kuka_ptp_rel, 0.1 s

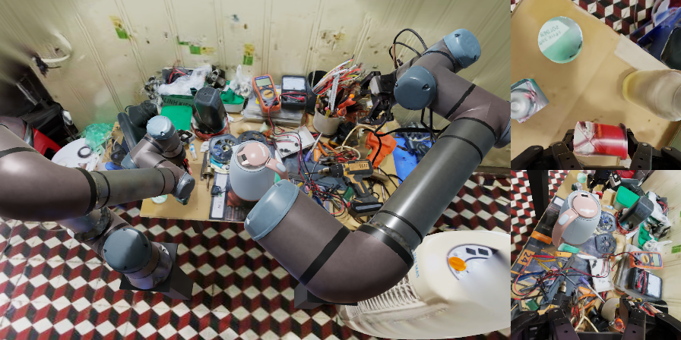R joints 50 -110 101 -77 -65 30, 407 -324 394, 23 36 -91, 90 27 33, 63. L joints 59 -92 145 -149 -88 28, 372 252 40, 12 -2 -99, 84 53 9, 67. Camera -194 -46 1069, 49 2 -87, 6 -100 2

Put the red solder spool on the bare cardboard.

R: GRIP(63.3)
L: PTP_REL {A1 0.01, A2 0.03, A3 0.03, A4 -0.07, A5 -0.01, A6 0.01}
L: GRIP(86.1)
